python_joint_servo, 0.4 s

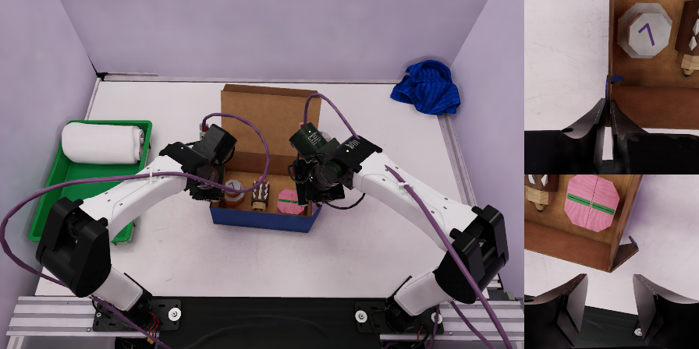R joints 43 86 76 -60 9 29, 237 -104 151, 36 13 -93, 20 -98 -6, 49. L joints -36 87 66 -48 -12 -29, 268 141 104, 41 -3 -91, -7 -100 -1, 5. Camera -178 9 943, 52 1 -85, 1 -100 0
right.servo_j([0.742, 1.507, 1.328, -1.039, 0.149, 0.514])
right.gripper.move(0.049)
left.servo_j([-0.632, 1.522, 1.153, -0.840, -0.215, -0.505])
left.gripper.move(0.005)

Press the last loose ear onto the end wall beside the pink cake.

right.servo_j([0.781, 1.564, 1.371, -1.085, 0.304, 0.768])
right.gripper.move(0.050)
left.gripper.move(0.000)
